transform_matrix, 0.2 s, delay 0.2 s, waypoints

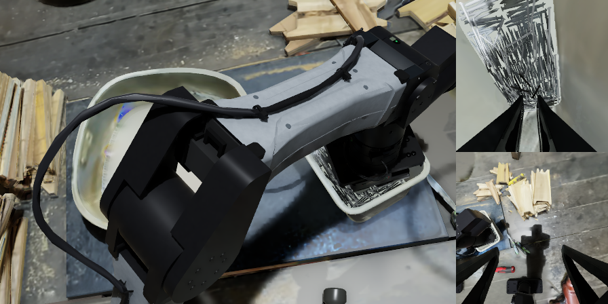R 272 -268 316, 48 2 -88, 2 -100 -1, 98. L 276 -49 40, -5 2 -100, 31 -95 -3, 23. Camera 0 0 719, 42 19 -89, 7 -98 -17
right matrix: 0.877 0.018 0.480 0.272 0.010 -1.000 0.019 -0.268 0.481 -0.012 -0.877 0.316; gripper: 0.098
left matrix: 0.949 0.311 -0.047 0.276 0.312 -0.950 0.019 -0.049 -0.039 -0.033 -0.999 0.040; gripper: 0.023

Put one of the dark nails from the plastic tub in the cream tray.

left matrix: 0.950 0.311 -0.029 0.280 0.311 -0.950 -0.002 -0.053 -0.028 -0.007 -1.000 0.040; gripper: 0.022
